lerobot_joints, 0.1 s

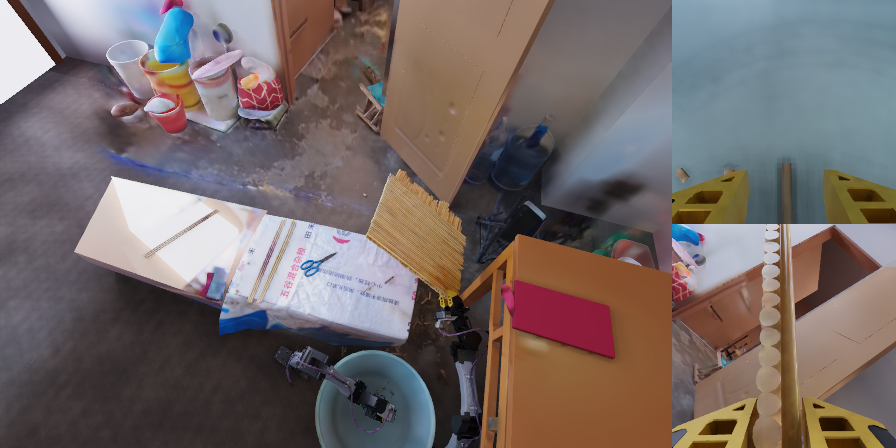R joints 27 117 118 24 -26 -54, 487 -68 520, 52 76 38, 14 -52 84, 17. L joints -86 110 66 -3 0 0, 34 -88 62, 5 -67 -74, -100 -7 0, 34. Camera -134 70 1772, 45 28 -85, 52 -85 0
{"right_j1.pos": 27.1, "right_j2.pos": 117.0, "right_j3.pos": 118.4, "right_j4.pos": 23.7, "right_j5.pos": -26.2, "right_j6.pos": -54.0, "right_grip.pos": 19, "left_j1.pos": -85.9, "left_j2.pos": 110.5, "left_j3.pos": 65.6, "left_j4.pos": -2.9, "left_j5.pos": -0.1, "left_j6.pos": -0.1, "left_grip.pos": 37}

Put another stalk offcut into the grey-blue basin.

{"right_j1.pos": 27.1, "right_j2.pos": 117.0, "right_j3.pos": 118.4, "right_j4.pos": 23.7, "right_j5.pos": -26.2, "right_j6.pos": -54.0, "right_grip.pos": 0, "left_j1.pos": -82.9, "left_j2.pos": 98.1, "left_j3.pos": 68.6, "left_j4.pos": -20.4, "left_j5.pos": -1.3, "left_j6.pos": -1.2, "left_grip.pos": 49}
